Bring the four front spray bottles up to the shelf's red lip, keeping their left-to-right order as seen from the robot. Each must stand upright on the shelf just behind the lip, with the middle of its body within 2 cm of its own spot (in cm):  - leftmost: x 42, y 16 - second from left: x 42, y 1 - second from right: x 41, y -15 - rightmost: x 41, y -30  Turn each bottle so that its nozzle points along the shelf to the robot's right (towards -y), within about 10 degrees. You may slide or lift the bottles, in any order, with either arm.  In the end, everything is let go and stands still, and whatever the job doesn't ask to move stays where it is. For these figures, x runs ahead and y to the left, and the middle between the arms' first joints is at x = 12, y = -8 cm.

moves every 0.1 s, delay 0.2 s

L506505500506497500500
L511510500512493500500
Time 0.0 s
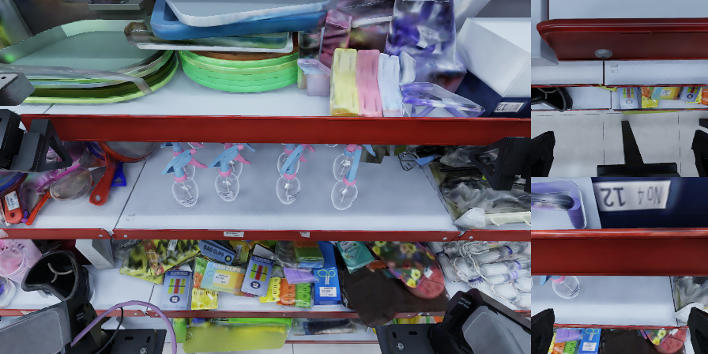C547 R591565320496555584600504503090 L416565316502588547600498499090

L519517495515491500500
L521517493518489500500
L514512498515488500500
L509511501513487499500
L507510504512486499500
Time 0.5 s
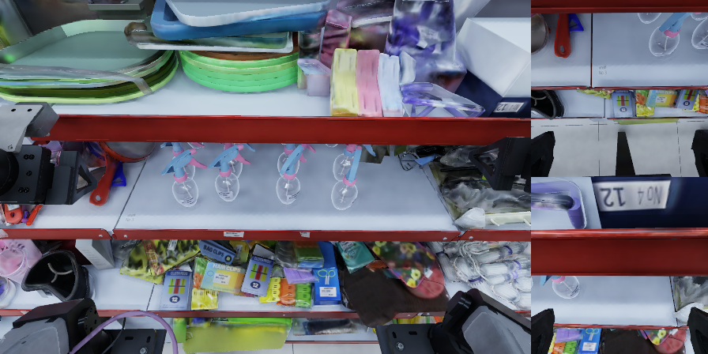C547 R591565320496555584600504503090 L423573312501584555600499499090

L508512502512488500500
L508509501512488499500
L505507504513485499500
L505507506514484498500
L508508508515484497500
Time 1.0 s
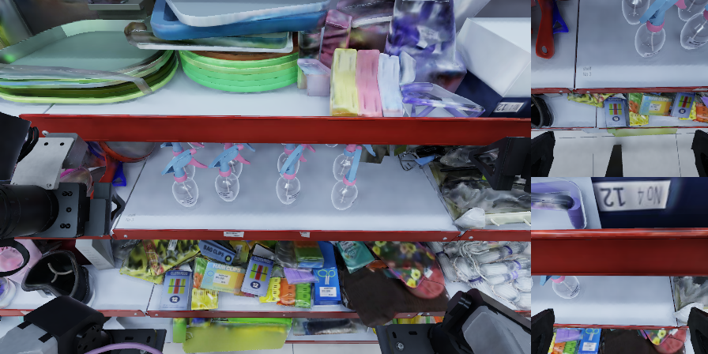C547 R591565320496555584600504503090 L433581308501578563600499499090

L510507509517483495500
L517508512517484494500
L523510515517485493500
L522508516516486493500
L524508519515488493500
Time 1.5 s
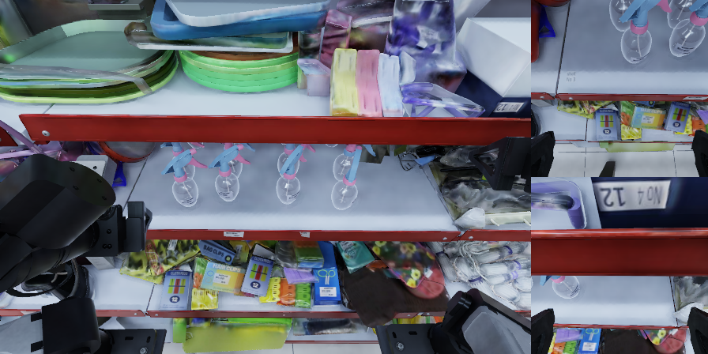C547 R591565320496555584600504503090 L442589308500570571600499502090

L528507522515491494500
L523504519512493495500
L525507521512494497500
L527508524513493497500
L530514527514493498500
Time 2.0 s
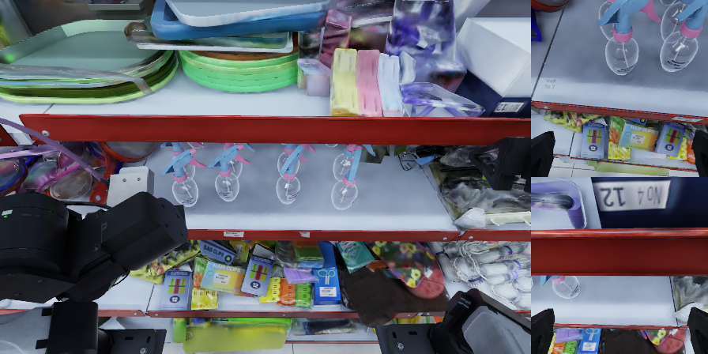C547 R591565320496555584600504503090 L452596313494563577599497510090

L524509522512494498500
L524508523513494497500
L525505525515494497500
L528512528515493499500
L521509523513494500500
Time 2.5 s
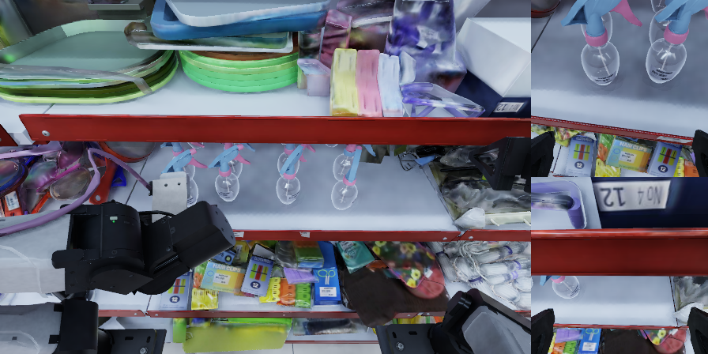C547 R591565320496555584600504503090 L463604320489557582599498514090

L521507524513494499500
L522505525514494499500
L523507526513494501500
L523503525513495501500
L517494520511496499500
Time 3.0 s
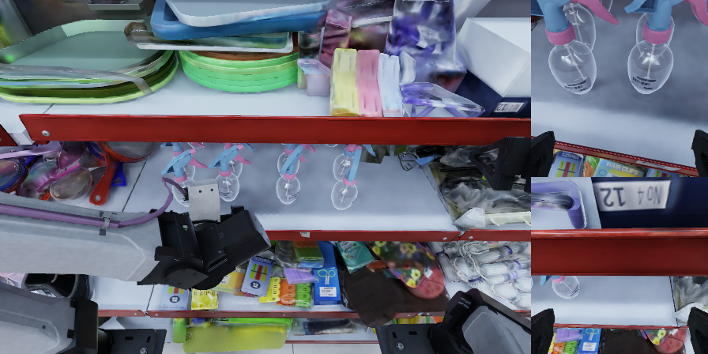C547 R591565320496555584600504503090 L472614328483549586598501518090

L514492517511496499500
L511494515509497500500
L510497514508497502500
L508497513507497502500
L507496512507497502500
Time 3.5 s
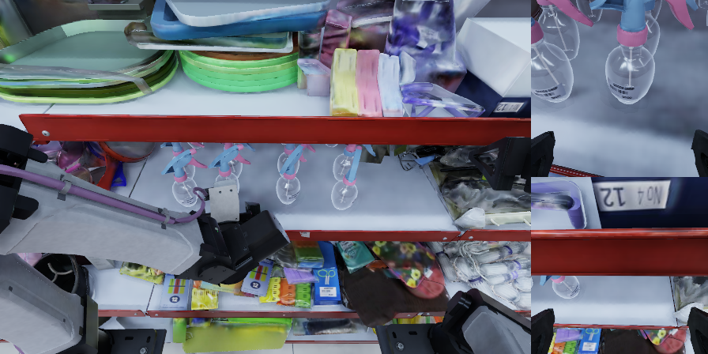C547 R591565320496555584600504503090 L478617333482543588598500520090

L506495511507497502500
L505496510507497502500
L503495509506497502500
L502495508505497502500
L502495508505497503500
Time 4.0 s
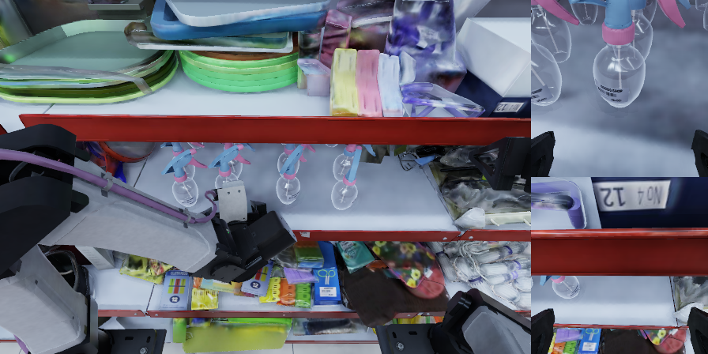C547 R591565320496555584600504503090 L481619335481540590598500521090

L501495507505497503500
L499495506504497503500
L498493505504497502500
L498493505504497502500
L498493504504497502500
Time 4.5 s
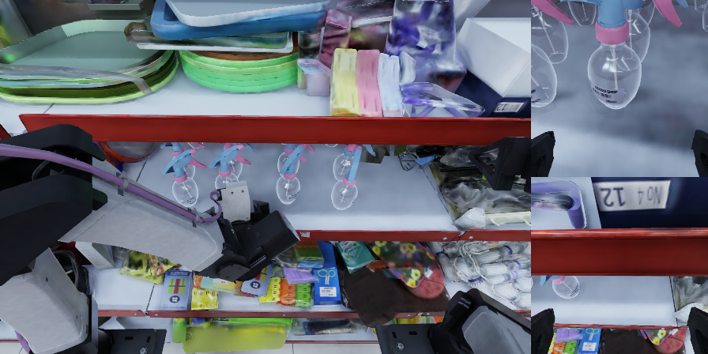C547 R591565320496555584600504503090 L482620336480539590598500522090

L498493504504497502500
L498495503503498502500
L497498502502499502500
L497500500
hold
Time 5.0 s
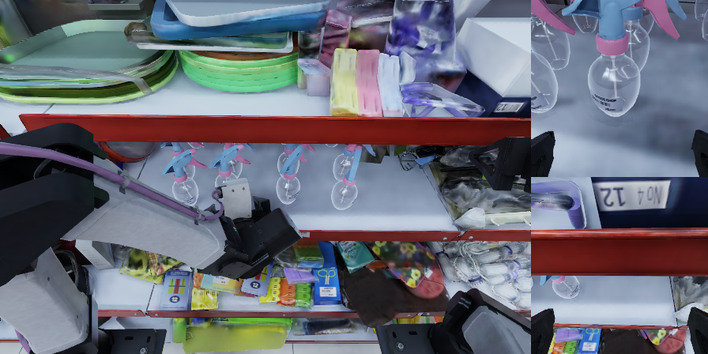C547 R591565320496555584600504503090 L482618338478536591597500523090

hold
hold
L500502499
hold
L500502499
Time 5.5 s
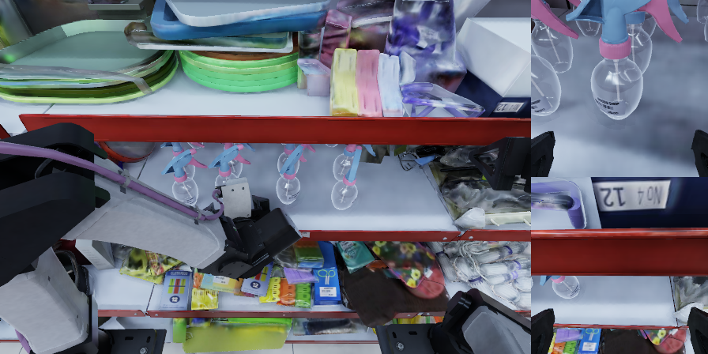C547 R591565320496555584600504503090 L482618338477535591597501524090

L499502499
L499502499
hold
hold
hold
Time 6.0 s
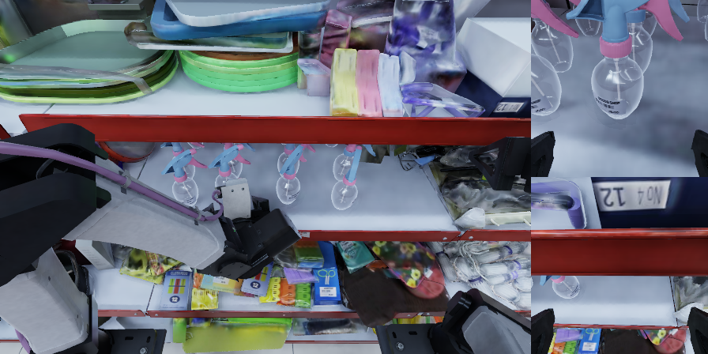C547 R591565320496555584600504503090 L481618338477535591597501524090

hold
L501499510
L502497520500500498500
L497500532
L495504538500499498500
L497505532
L500507528
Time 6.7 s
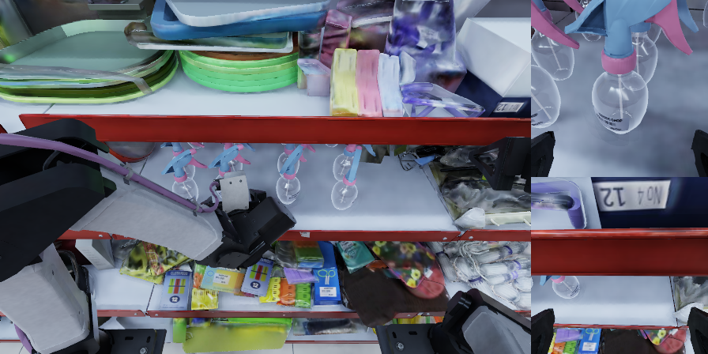C547 R591565320496555584600504503090 L479618344475534590596501527090

L503507524500503498500
L502507522500503498500
L502507519500502498500
L504504516500502497500
L505502513500502496500
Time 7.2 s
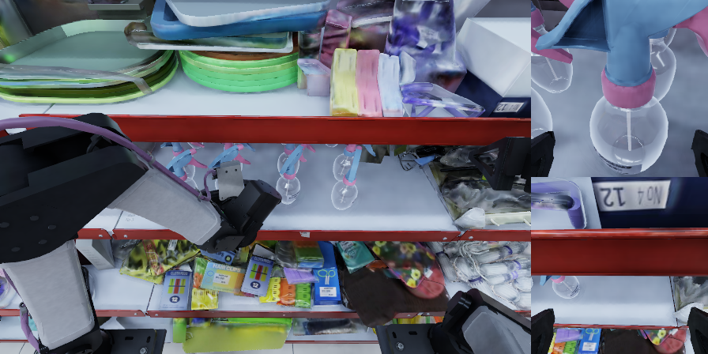C547 R591565320496555584600504503090 L475622354472534590596503529090

L505501512500502496500
L505501512500502496500
L505502512500502497500
L505503512500502497500
L506501511501502497500
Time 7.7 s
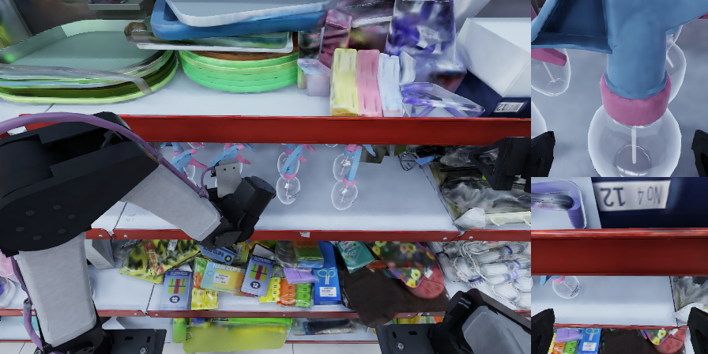C547 R591565320496555584600504503090 L474624357472535589596504529090

L507498509501502496500
L508496508502502496500
L508496507501501496500
L508496506501501496500
L507497506501501496500
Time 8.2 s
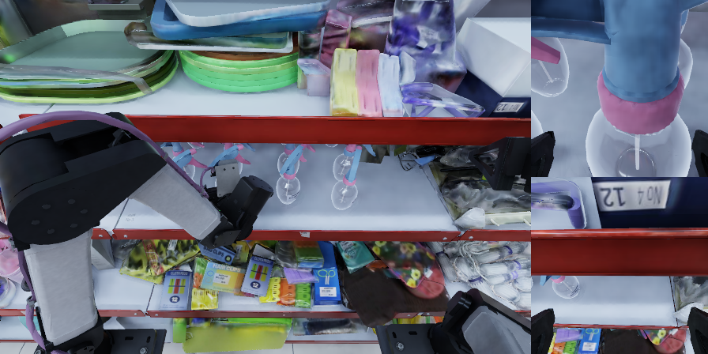C547 R591565320496555584600504503090 L473626358472536589596505528090

L506497505501501496500
L504499503
L503499502
L502499501
hold
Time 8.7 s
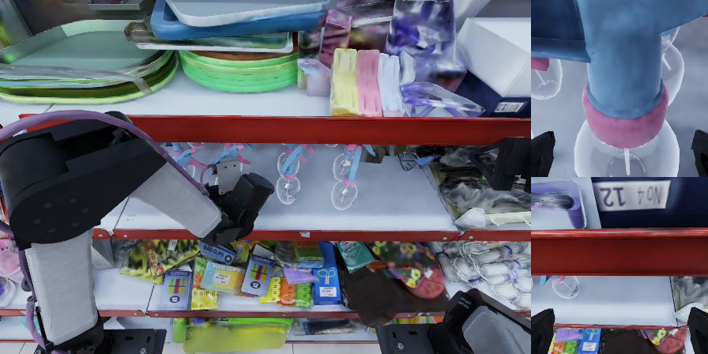C547 R591565320496555584600504503090 L474625360474536590596502527090

hold
hold
L500499500500500500460
L500499500500500500460
L500500500500500500460
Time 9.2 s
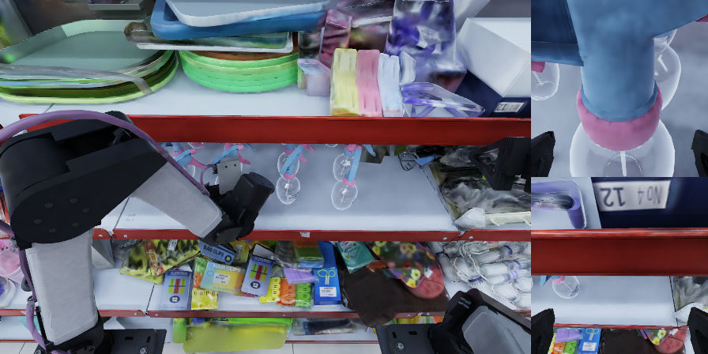C547 R591565320496555584600504503090 L475625360474536590596502527080

L500500500500500500460
L500500500500500500460
L500500500500500500460
L503493496500503500490
L507486491501507499490
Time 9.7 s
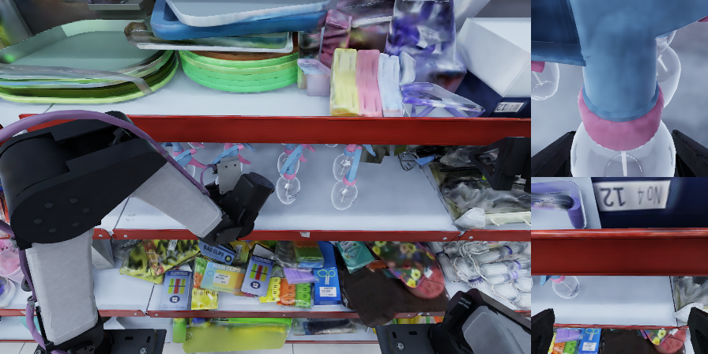C547 R591565320496555584600504503090 L475625360474536590596501527060

L510483485502514498490
L512482480503520498490
L513485474503525498490
L514488473503526499490
L513488480503521499490
L514487483504520498490
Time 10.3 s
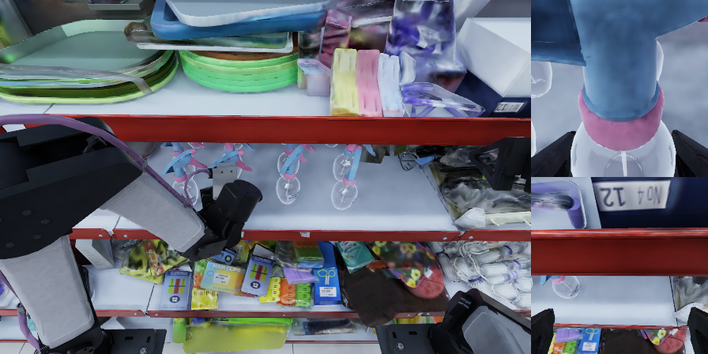C547 R591565320496555584600504503090 L476624353490537592599501510060

L514488485504519497490
L511490483504518498490
L510490485504516498490
L509490490504512498490
L507492492503509498490
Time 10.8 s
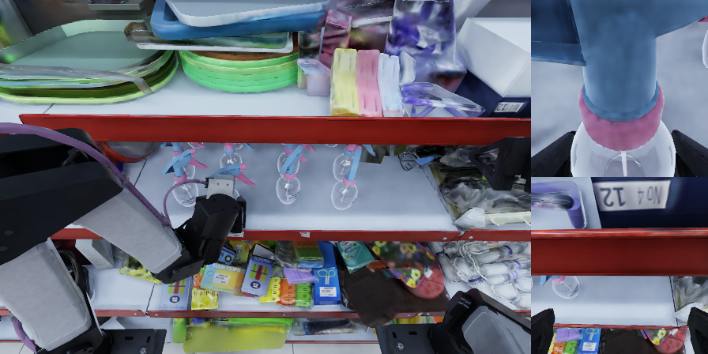C547 R591565320496555584600504503090 L477625346510538592599501489060

L505495494503506499490
L503495495503505499490
L501498495502503500490
L500502495501503501490
L500502496
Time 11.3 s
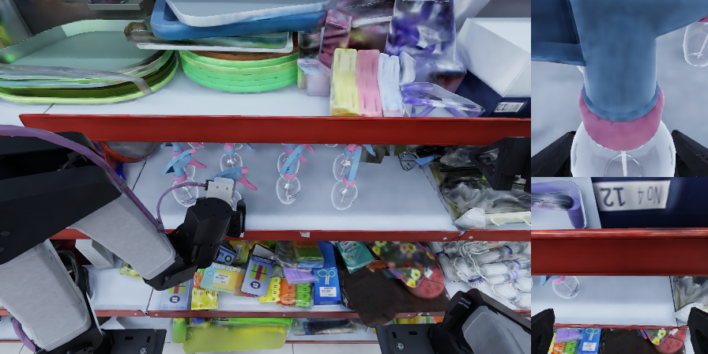C547 R591565320496555584600504503090 L479624344517537591598500482060

L500502496
L500500496
L500500496
L499500496
L499500496
L500500497
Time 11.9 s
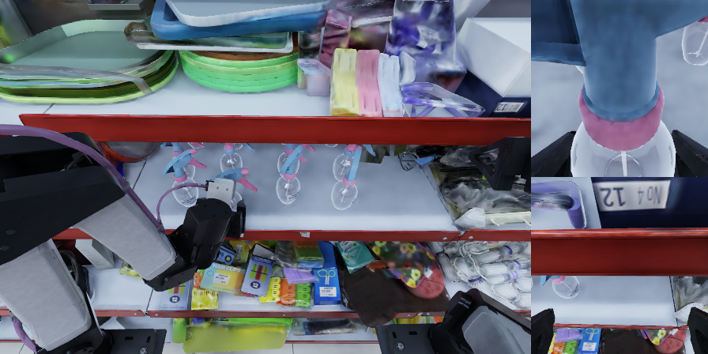C547 R591565320496555584600504503090 L479625344518537591598500481060

L501500498
hold
hold
hold
hold
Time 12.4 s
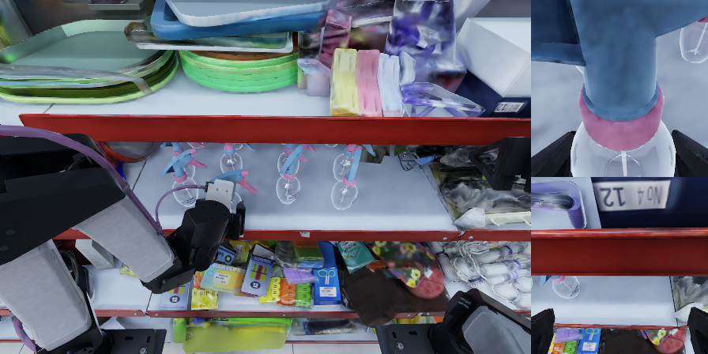C547 R591565320496555584600504503090 L479625343519536591598501480060

hold
L500500500500500500530
L500500500500500500530
L500500500500500500526
hold
hold
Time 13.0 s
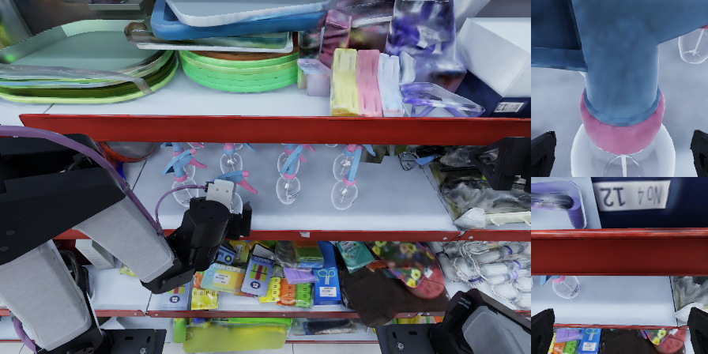C547 R591565320496555584600504503090 L479625343519536591598501479088

hold
L494500489499498501500
L488499478499497502500
L481496469499495502500
L477491469500493501500
L473489480501492499500
L471491490501491499500
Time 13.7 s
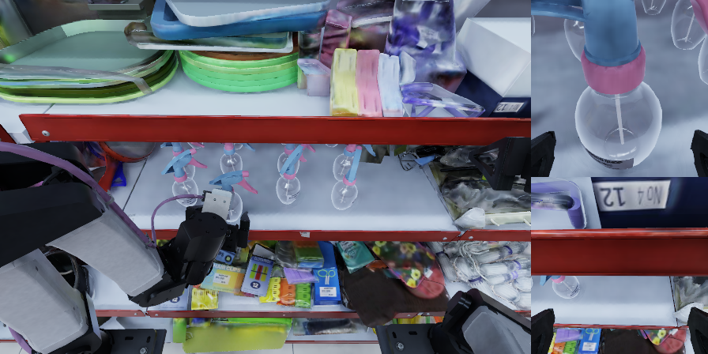C547 R591565320496555584600504503090 L478624336520537591597503477089

L461495501500487500500
L455496508500485501500
L453497511499484501500
L461499509499486502500
L469498507499489502500
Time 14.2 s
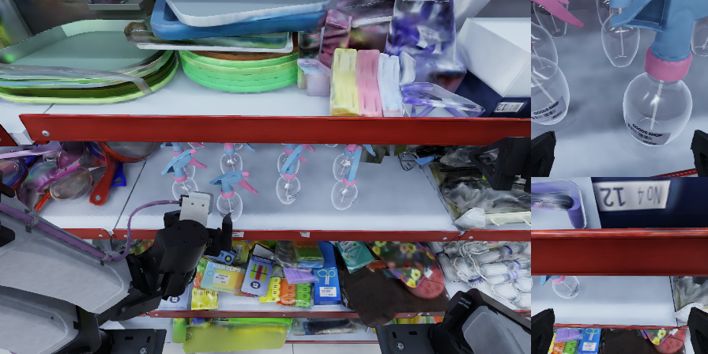C547 R591565320496555584600504503090 L467620332513535593599501486089

L474499505499490501500
L475498505499491501500
L479498504499492501500
L482499503499493501500
L484500502499494501500
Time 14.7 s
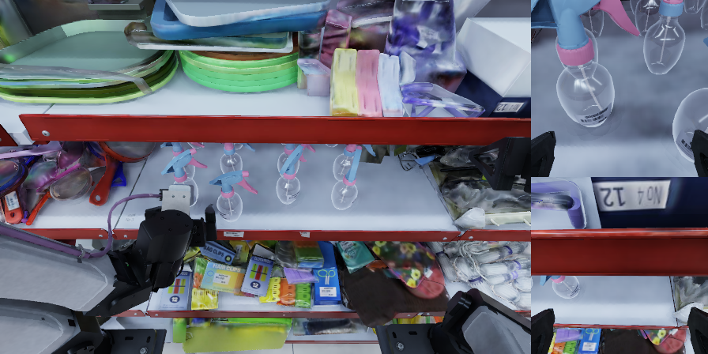C547 R591565320496555584600504503090 L457619335501535594600501498089

L485500502499494501500
L487500502499495501500
L488499502499495500500
L488498502499495500500
L490498502500496500500
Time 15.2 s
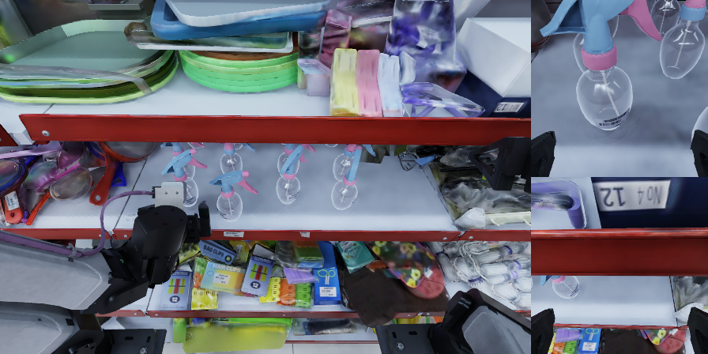C547 R591565320496555584600504503090 L453618336497535593600501503089

L493498501
L495499501
L495499501
L495500500
L495499501
L496499500
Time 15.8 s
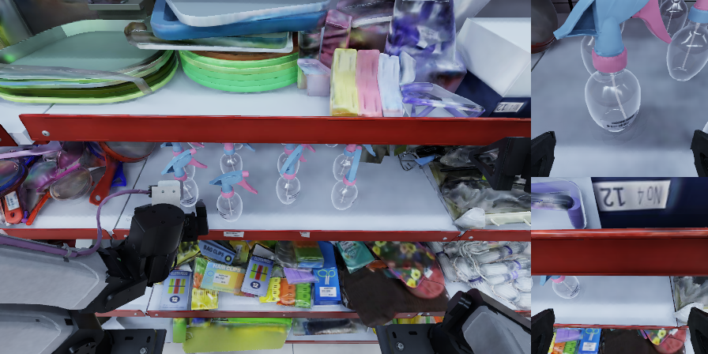C547 R591565320496555584600504503090 L452618337495535593600501505089

L497500500
hold
hold
hold
L502497509502502498500
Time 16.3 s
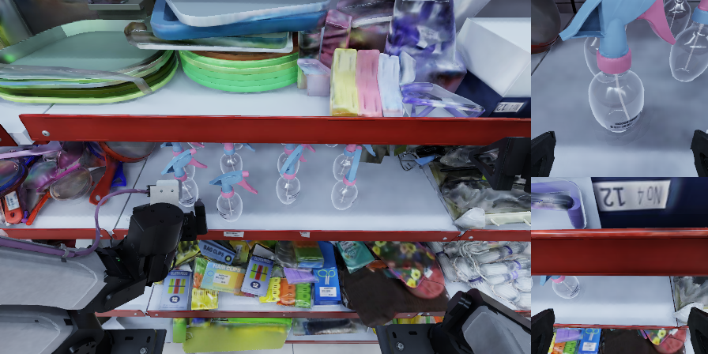C547 R591565320496555584600504503090 L451618337494535593600501506089

L505494518504506496500
L505500527503508497500
L508503531503511498500
L511502531503512499500
L515495530505512497500
L517489528507512496500
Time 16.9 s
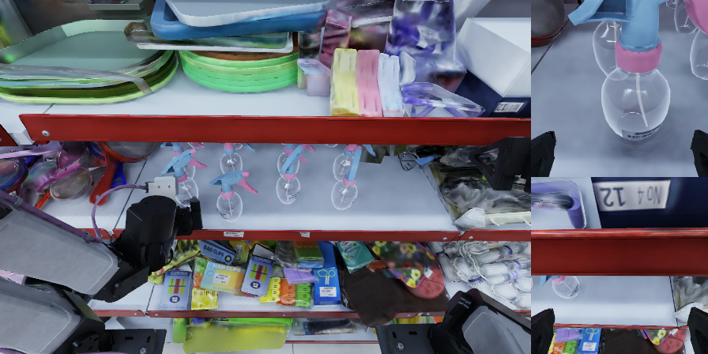C547 R591565320496555584600504503090 L446623343492540592600503507089

L515489522507511497500
L513492518506509498500
L512492515505508499500
L511492515505507499500
L510493515504506499500
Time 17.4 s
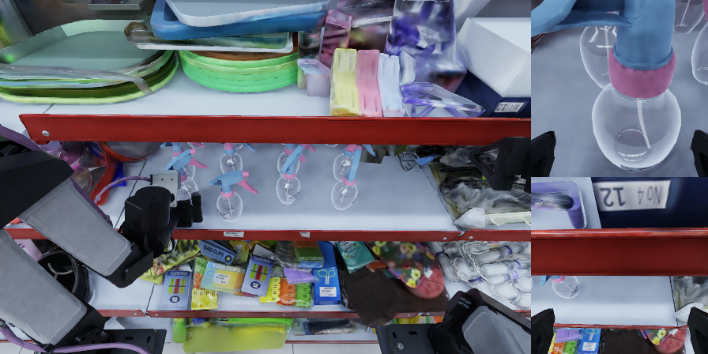C547 R591565320496555584600504503090 L446625350499539592600501501089

L509495514503506499500
L508496514503506499500
L508495511503505499500
L509495508503505499500
L510493506504505499500
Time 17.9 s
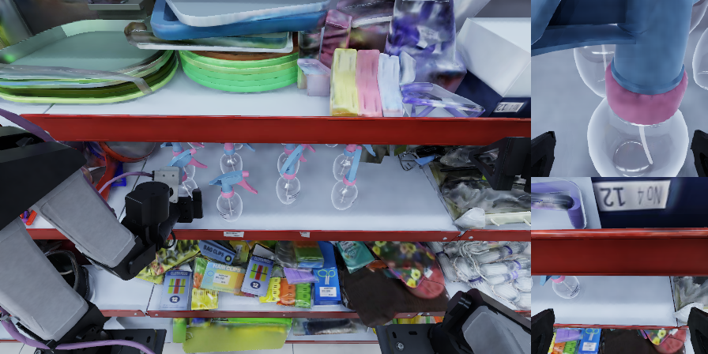C547 R591565320496555584600504503090 L446626353501539592600501499089

L509492506504504499500
L509493506504504500500
L508493506504504500500
L507494505503504500500
L506495503502503500500
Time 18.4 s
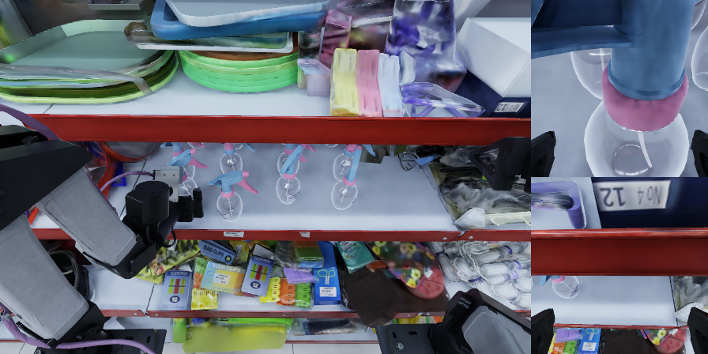C547 R591565320496555584600504503090 L447626354502539592600501497089

L503496502
L501498501
hold
hold
L500499500500499499460
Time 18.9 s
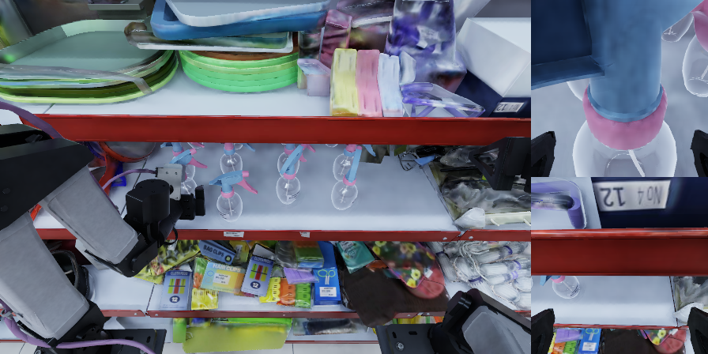C547 R591565320496555584600504503090 L448625355505537593600501494089

L499499500500499499460
L500499500500499499460
L500499500500499499460
L500499500500500499460
L499499500500499500460
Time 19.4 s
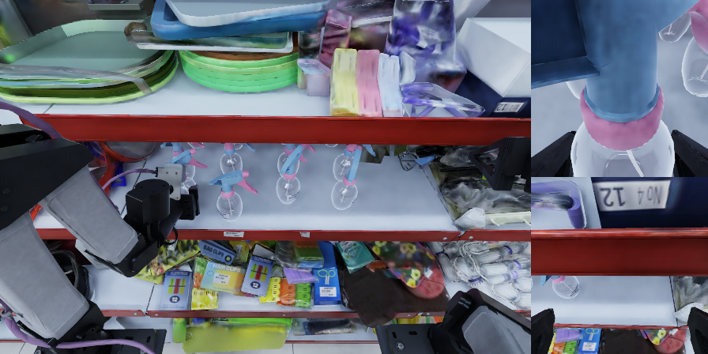C547 R591565320496555584600504503090 L448625355505537593600501494060

L502496494499506500490
L505493489498512500490
L505491484500520500490
L504496480500525501490
L502507475498529502490
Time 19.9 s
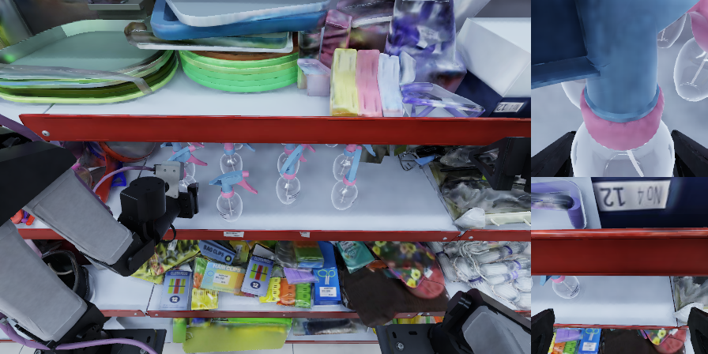C547 R591565320496555584600504503090 L449622355509536593600499491060

L504509472498532502490
L504507471498533501490
L507506471499533501490
L510507472499530501490
L511509474499527501490
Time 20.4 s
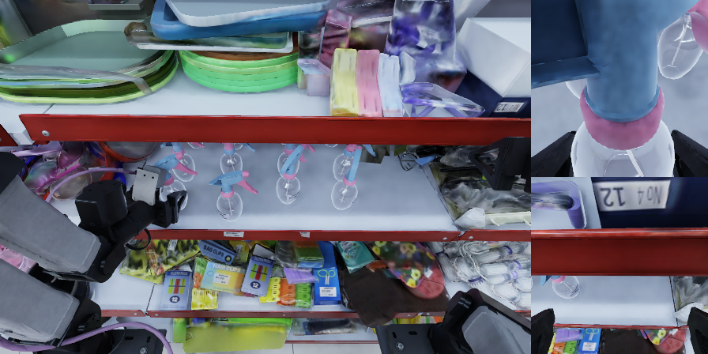C547 R591565320496555584600504503090 L443621349533536587594498466060

L509509477499523500490
L508506482500517500490
L507504488501512500490
L505504493501509500490
L500505496501506500490
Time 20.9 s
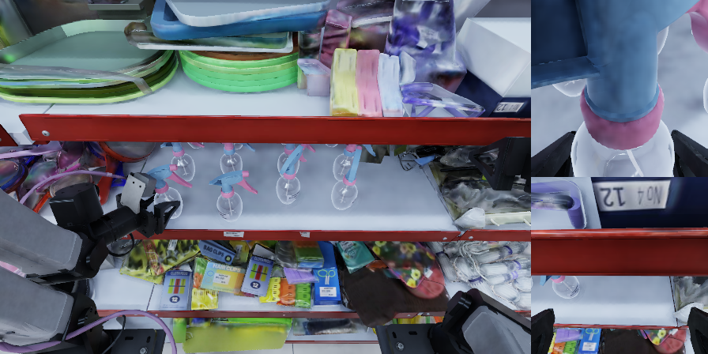C547 R591565320496555584600504503090 L442622343551536579584499446060

L500508497500504500490
L501507498500503500490
L503504499501503500490
L502500499502503500490
L502499499502503500490
